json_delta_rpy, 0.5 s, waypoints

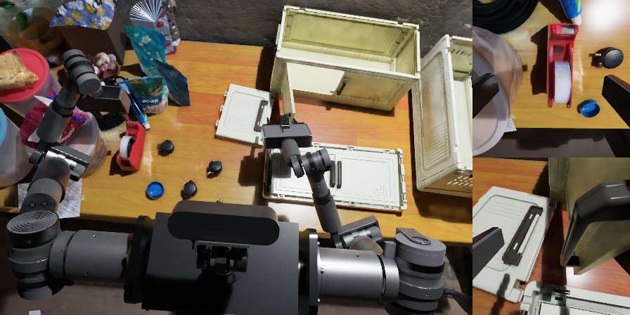R 522 -149 141, 79 9 -60, 12 -99 0, 80. L 457 408 208, -1 -1 -100, -1 -100 1, 80. Camera -45 -16 1236, 35 1 -93, 7 -100 2

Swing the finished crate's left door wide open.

{"right": {"position": {"x": -1.2, "y": 32.5, "z": 3.1}, "rotation": {"roll": -0.1, "pitch": 1.4, "yaw": -2.1}}, "left": {"position": {"x": 0.0, "y": 0.0, "z": 0.1}}}
